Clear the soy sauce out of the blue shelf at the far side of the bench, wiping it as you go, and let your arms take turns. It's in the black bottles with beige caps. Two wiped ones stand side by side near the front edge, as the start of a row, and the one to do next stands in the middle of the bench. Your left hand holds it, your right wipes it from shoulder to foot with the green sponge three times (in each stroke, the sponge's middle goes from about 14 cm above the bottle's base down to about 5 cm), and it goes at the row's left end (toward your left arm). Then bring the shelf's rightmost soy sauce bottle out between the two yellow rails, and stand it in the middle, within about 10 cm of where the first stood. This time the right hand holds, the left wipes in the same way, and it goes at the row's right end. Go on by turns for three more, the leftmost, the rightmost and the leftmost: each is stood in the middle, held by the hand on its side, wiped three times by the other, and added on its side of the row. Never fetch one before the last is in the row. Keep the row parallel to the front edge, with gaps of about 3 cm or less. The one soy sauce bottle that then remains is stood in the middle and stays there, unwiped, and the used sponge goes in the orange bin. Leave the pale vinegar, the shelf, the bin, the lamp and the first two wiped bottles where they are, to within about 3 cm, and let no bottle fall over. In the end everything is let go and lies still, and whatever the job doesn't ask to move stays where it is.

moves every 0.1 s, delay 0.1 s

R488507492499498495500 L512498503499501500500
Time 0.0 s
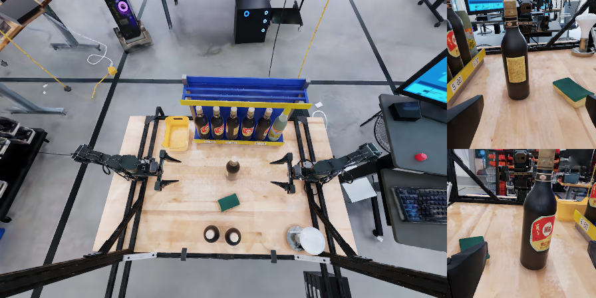C566 R556692304401509508507491599080 L455690306599515498498505400080

R477514484497495491500 L525495506499502500500
R465520475496492487500 L542490510498504500500
R474517481498494490500 L529493506499503500500
R469520477498493488500 L534491508499503500500
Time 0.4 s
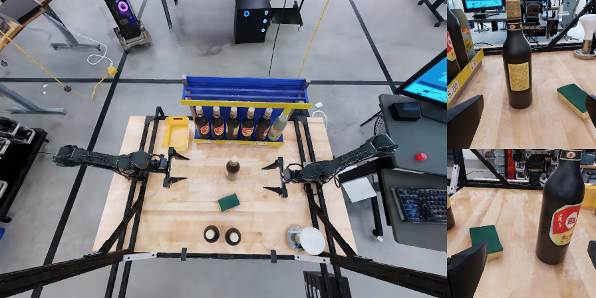C566 R548697298402521502501493600080 L465689309598517497496503400080

R459527471499492483500 L546493511499504502500
R449529464498490481500 L557486515498504500500
R455529468499491482500 L550488511498504500500
R461526471499492483500 L543493510499503501500
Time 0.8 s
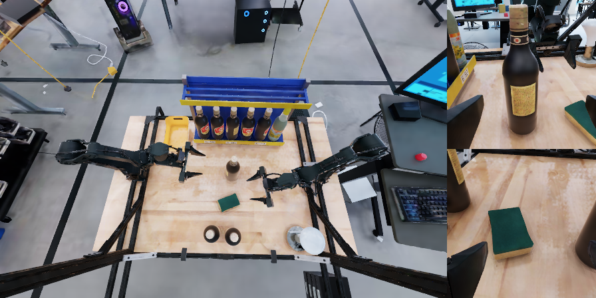C566 R533707287410542491488496599080 L482686312598519491490501400080

R472520480500494488500 L531495507499503500500
R481514486501496492500 L521496505
R491507493501498496500 L510498503
R497502498 L503499501
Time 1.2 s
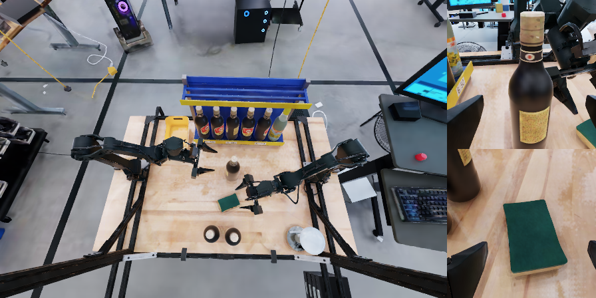C566 R520716278420558484479499598080 L496684316597519488488499401080

hold
hold
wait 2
R489507498500498500500 L511497498500501501477
R478513495500495500500 L521494497501501500477
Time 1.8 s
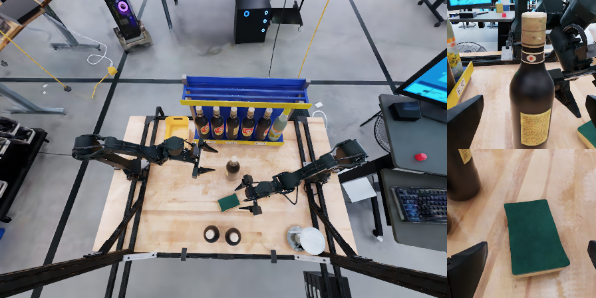C566 R519717278421559483479499598080 L498684316597520488488499401076

R471516493500495500500 L530493495500501500486
R471517493500496500500 L532493495
R475517494 L532495496
R478516495 L531497496
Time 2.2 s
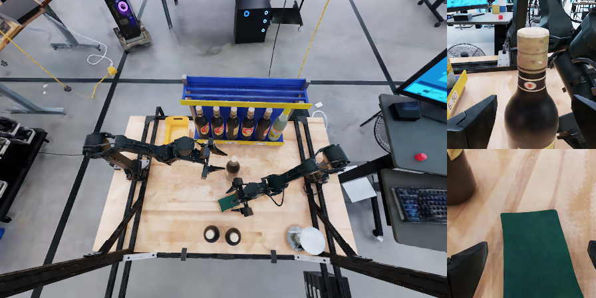C566 R509724276422559479473499596080 L509682313597520486486499401057

R482514495 L525499497
R485512495 L519499498
R491506498 L509500499
R497501499 L503500500
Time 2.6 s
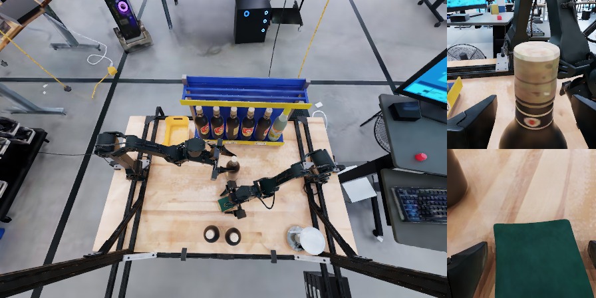C566 R502729274422559478472499596080 L518682312597520486486499401057

R499499500
hold
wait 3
R500500500500500500460 L500500500500500500460
R500500500500500500460 L500500501501500500460
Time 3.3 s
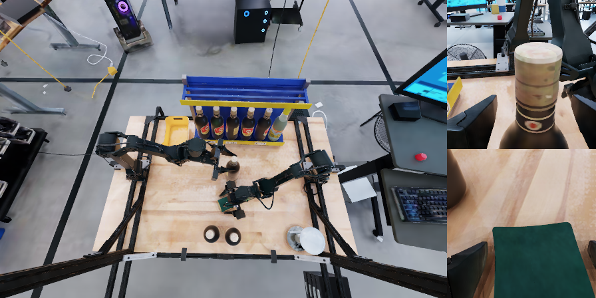C566 R502729274422559478472499596074 L518682312597520486486499401051

R500500500500500500460 L500500501500500500460
R500500500500500500460 L500500501500500500473
R507487503500501500460 L500500500500500500473
R513475505500503500460 L500500501501500500473
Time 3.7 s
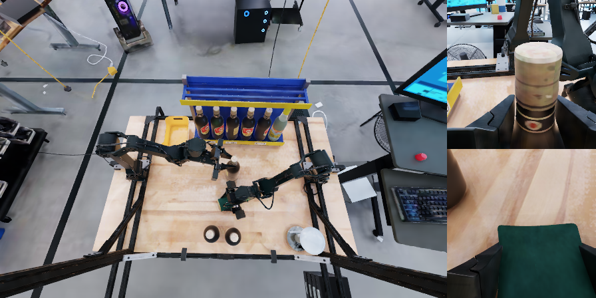C566 R502728274422559478472499596052 L518682312597520486486499401028

R530473514500511500490 L500504500
R545477521500518500490 L500507500
R552479527500522500490 L500507501
R552478528500523500490 L500505500
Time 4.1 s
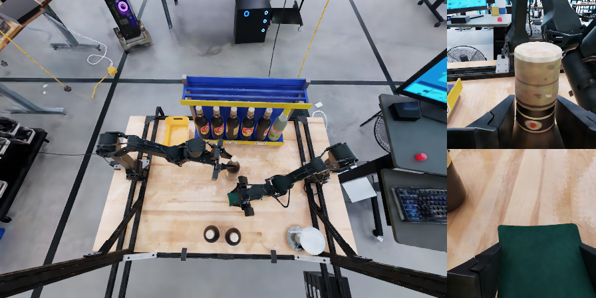C566 R515718280419558492489498599051 L518682312597519486486500401028

R543473533500526500490 L500504500
R535469538500529500490 L500505500
R518466540500529500490 L500504501
R505465538500527500490 L499504501
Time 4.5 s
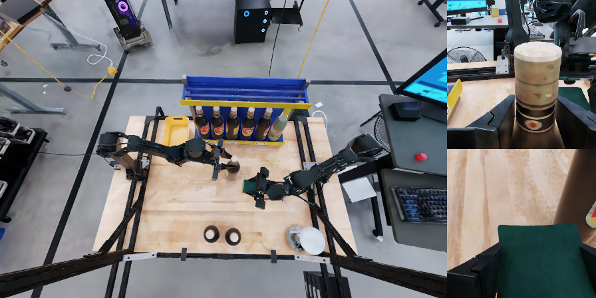C566 R531706293422558522526498597051 L518682312597518486486500401028

R498472530500520500490 L500504501
R498481521500514500490 L500505500
R498491509500507500490 L500504500
R499497503 L499504501
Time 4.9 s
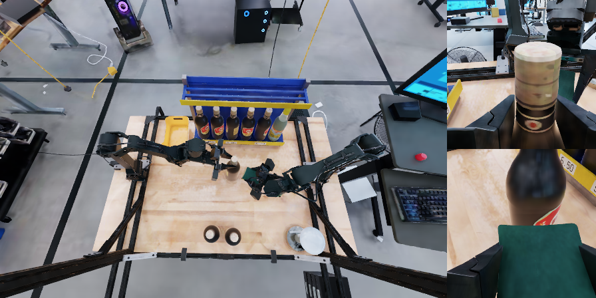C566 R531696303430558541549498587051 L518682312597518486486500401028

L500504501
L500505500
L500504500
L499504500
L500504501
L500505500
R494500504 L500504500
R488500508 L499504500
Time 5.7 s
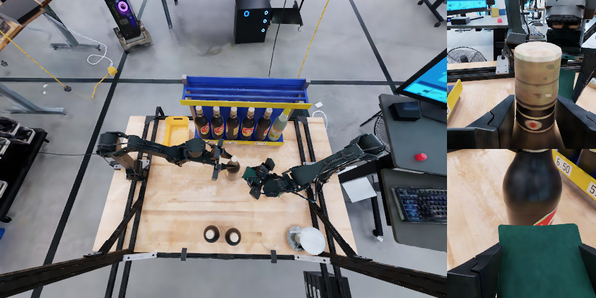C566 R531696304430558542550498586051 L518682312597518486486500401028

R485499510 L500504501
R485499509 L500505500
R489499507 L500504500
R493500505 L499504500
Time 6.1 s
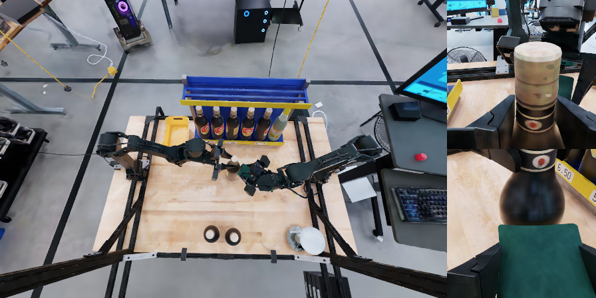C566 R525696307430558542550498586051 L518682312597518486486500401028

R497500503 L500504501
R498499502 L500504500
R499499501 L500504500
L500505500
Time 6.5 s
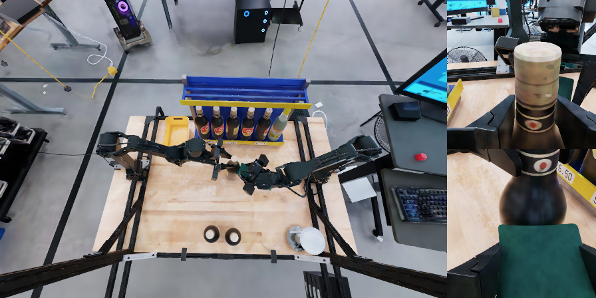C566 R525696308430559542550498587051 L518682312597518486486500401028

L500504500
L500505500
L500504500
L500504500
R498508501 L500504500
R498516501 L500504500
R499533502 L500504500
R499545502 L500504499
R499550503 L500504499
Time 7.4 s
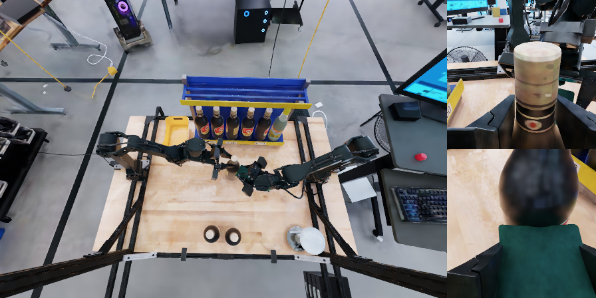C566 R524704307430558541550498587051 L518682313597518487487500401028

R498548503 L500504499
R499538502 L500504499
R500527502 L500505499
R507505498 L500504499
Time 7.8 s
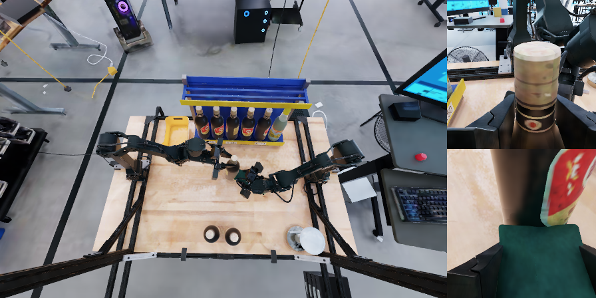C566 R523721308430558541550498587051 L518682313597518487487500401028

R514489494 L500504499
R512464493 L500504499
R508448497 L500505499
R500438501 L500504499
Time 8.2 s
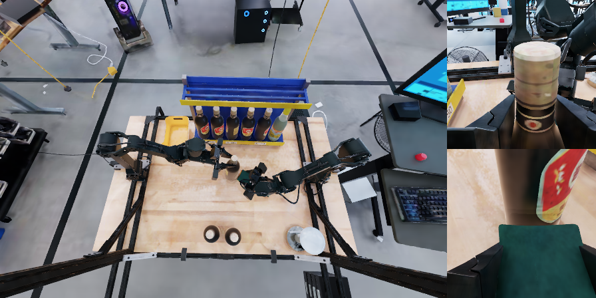C566 R527716306430558541550498587051 L518682313597518487487500401028

R496438504 L500504499
R492465506 L500505499
R490492507 L500504499
R493512504 L500504499
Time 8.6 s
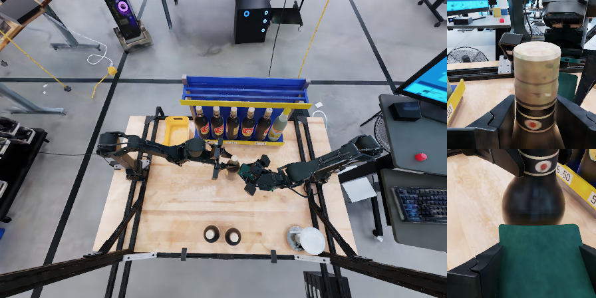C566 R525695307430558542550498586051 L518682313597518487487500401028

R497518502 L500504499
R499533501 L500504499
R498544502 L500504499
R498550502 L500504499
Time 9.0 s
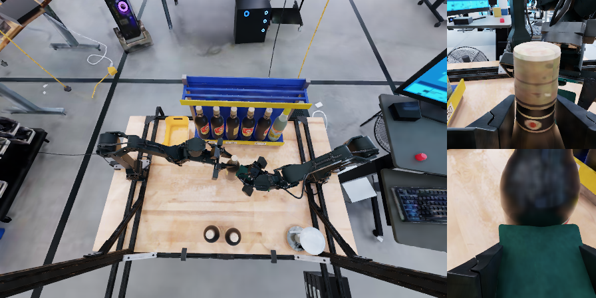C566 R524704308430558541550498587051 L518682313597518487487500401028

R499549503 L500504499
R499537502 L500504498
R500526502 L500504498
R507505498 L500504499
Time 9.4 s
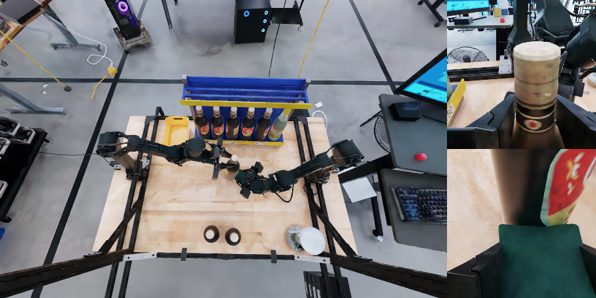C566 R523721308430558541550498587051 L518682313598518488487500401028

R515489493 L500504498
R512464494 L500504499
R508448497 L499505499
R499438501 L499505499
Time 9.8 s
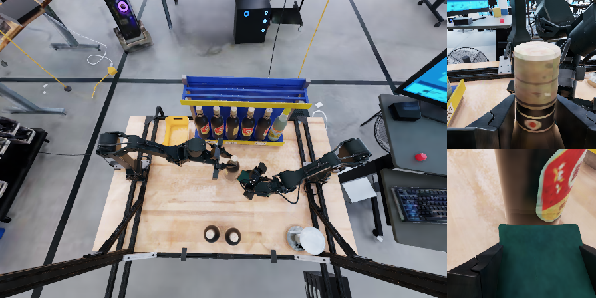C566 R527713306430558542550498587051 L518682313597518487487501401028

R495438503 L500504499
R491464506 L500505499
R490491507 L500504499
R493512505 L500504499
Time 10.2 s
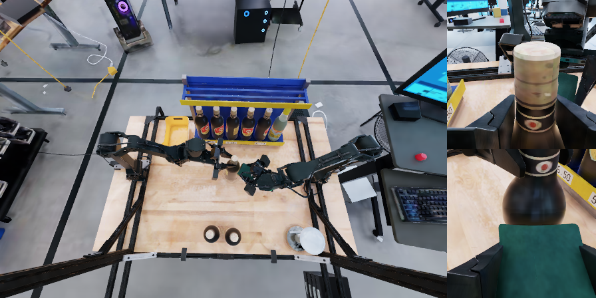C566 R525695307430558542550498586051 L518682313598518487487501401028

R497517502 L500504499
R499533502 L500504499
R498544502 L500504498
R498550502 L500504498
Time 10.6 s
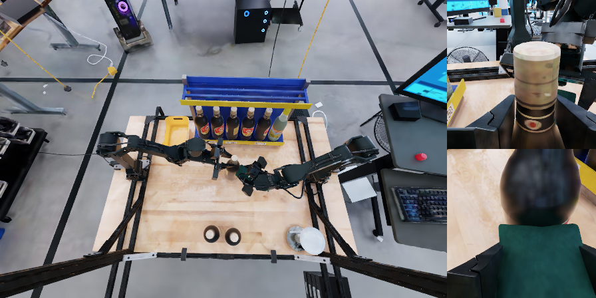C566 R524704308430558541550498587051 L518682313598518488487500401028

R499549503 L500504498
R499538503 L500504498
R499526502 L500504498
R500512501 L500504498
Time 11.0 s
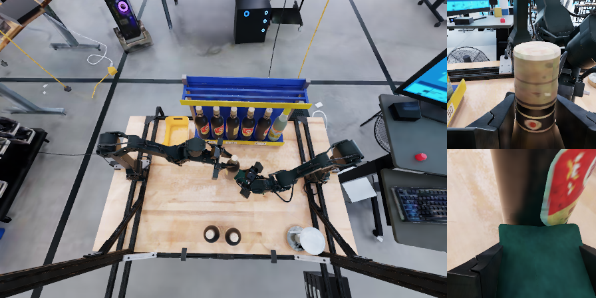C566 R523721308430558541550498587051 L518682313598518488488500401028

R500504502 L500504498
L500504498
L500504498
L499505498
L499505498
L500505498
L500505498
L499505499
R509500494500499500490 L497492494
R517499486500498500490 L494480489
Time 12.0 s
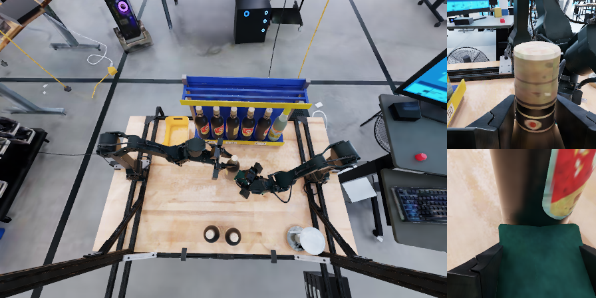C566 R524723308430558541550498587051 L518682313597519488487501401028

R504500474501490500490 L487472479500503500490
R487501467500484500490 L480468471499505498490
R475502464500479500490 L472473459499507497490
R471503461500477500490 L467484450500509497490
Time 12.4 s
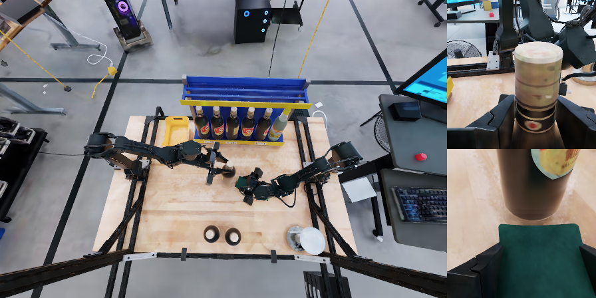C566 R523723297424558530535498594051 L512676303596523482482499402028

R471505464500477501490 L465491446500511497490
R472507466500479500490 L465491447499511497490
R483513479500487500490 L465490448499511497490
R492517490500494500490 L464491448499510497490
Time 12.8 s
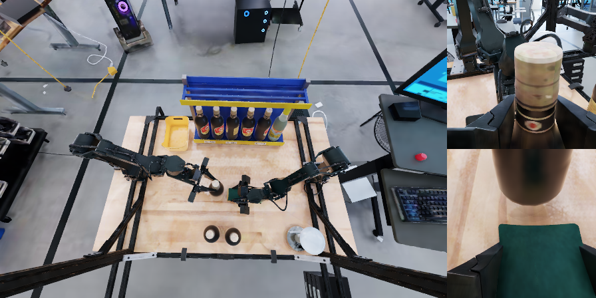C566 R513726285419558508509499600051 L499674284593522470469500405028

R498513498 L464493448499510497490
R499504499 L464493448499510497490
L465494448499511497490
L466495449498510497490
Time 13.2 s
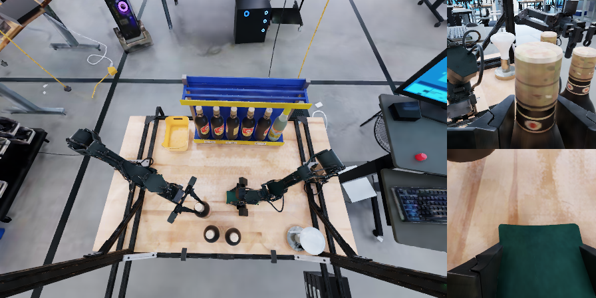C566 R510730282419558504504499600051 L484674263588521457456501410028

L473499456498508497490
L480500463498507497490
L494506475498503498490
L504510483
